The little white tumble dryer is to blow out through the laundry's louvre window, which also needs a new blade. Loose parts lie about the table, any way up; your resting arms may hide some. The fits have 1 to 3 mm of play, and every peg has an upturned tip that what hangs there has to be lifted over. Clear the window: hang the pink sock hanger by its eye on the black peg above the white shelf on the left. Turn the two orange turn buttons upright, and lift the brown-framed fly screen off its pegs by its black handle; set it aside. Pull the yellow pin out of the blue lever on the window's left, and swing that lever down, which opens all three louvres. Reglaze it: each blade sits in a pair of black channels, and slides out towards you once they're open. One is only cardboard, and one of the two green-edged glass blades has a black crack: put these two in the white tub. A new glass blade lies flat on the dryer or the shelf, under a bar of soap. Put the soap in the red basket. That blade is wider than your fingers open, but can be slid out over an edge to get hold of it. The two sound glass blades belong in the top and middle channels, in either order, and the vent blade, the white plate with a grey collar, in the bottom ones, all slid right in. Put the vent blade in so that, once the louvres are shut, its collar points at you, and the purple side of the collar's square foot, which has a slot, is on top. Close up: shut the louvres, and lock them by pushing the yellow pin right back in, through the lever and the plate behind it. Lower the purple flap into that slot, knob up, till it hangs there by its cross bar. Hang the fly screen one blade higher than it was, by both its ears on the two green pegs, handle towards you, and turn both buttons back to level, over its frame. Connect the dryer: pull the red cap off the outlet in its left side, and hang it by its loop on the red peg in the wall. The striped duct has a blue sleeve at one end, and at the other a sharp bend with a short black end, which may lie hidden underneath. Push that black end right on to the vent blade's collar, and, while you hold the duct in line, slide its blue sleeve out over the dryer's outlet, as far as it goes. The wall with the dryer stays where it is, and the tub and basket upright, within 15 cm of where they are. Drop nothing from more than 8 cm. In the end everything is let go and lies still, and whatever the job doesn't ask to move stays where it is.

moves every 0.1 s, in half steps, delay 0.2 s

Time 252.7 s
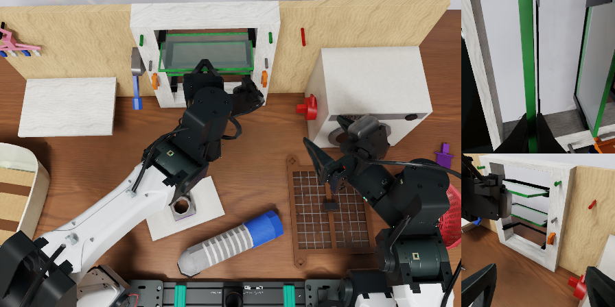C571 R540654316446520582583499555068 L489659353498524597501597476005

L498512544
L498512539
L500510531
L500508527
L500506518
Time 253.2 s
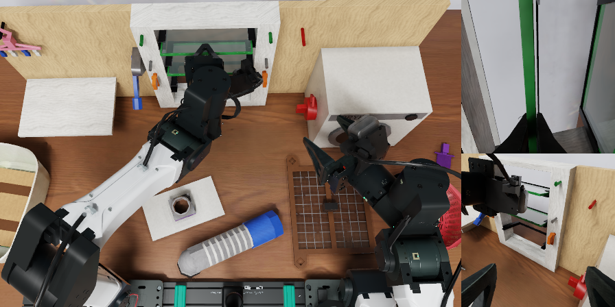C571 R540654316446520582583499555068 L489661363498524597501597476005

L499504511
L496504512
L498504513
L498504513
L496504512
L498504513
L498504513
L498504513
L498504513
L496504512
L498504513
L498504513
L498504508497500501540
L499502502497498501540
L500504496497498501527
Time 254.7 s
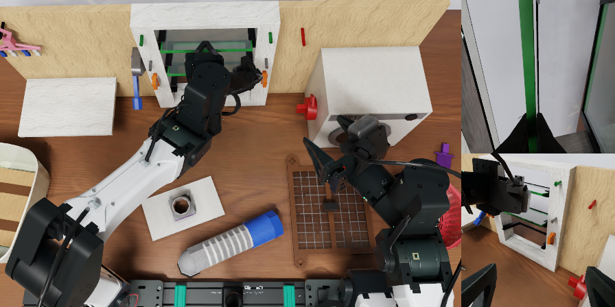C571 R540654316446520582583499555068 L489662364498524597501597476012

L503508490
L503510490
L502510492
L499510493
L499510493
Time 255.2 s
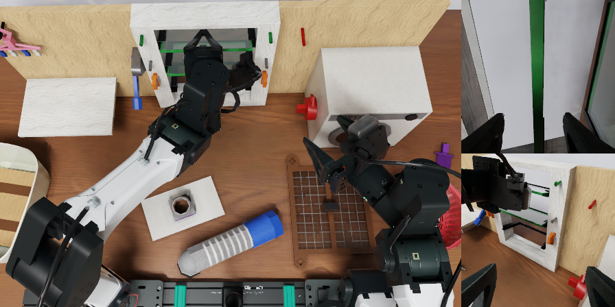C571 R540654316446520582583499555068 L489661365497523597502597477047

L499510493
L499508493
L501504494
L503504495
L503502495
L503502495
